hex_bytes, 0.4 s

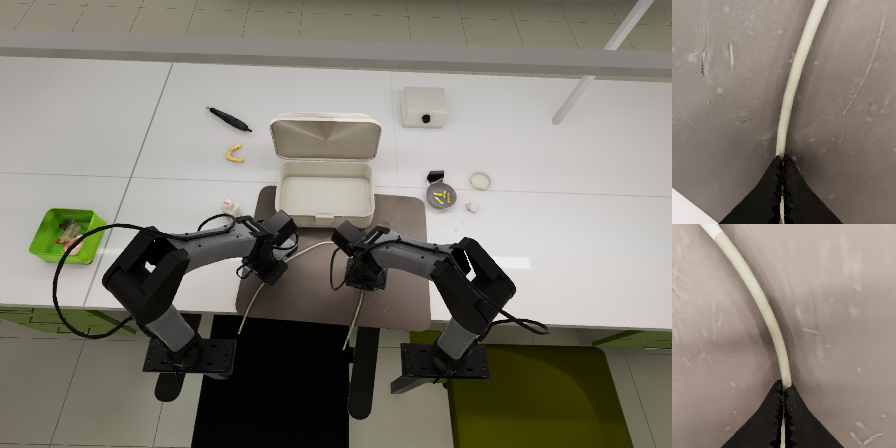R 93 955 332, -1 100 0, 98 1 -18, 4. L -159 955 355, 1 100 1, 80 0 -60, 4. Camera 971, 2 88 47, 100 -2 0

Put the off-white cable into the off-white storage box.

80E7E96F482782584FFFF81780C6F980284376EFFF
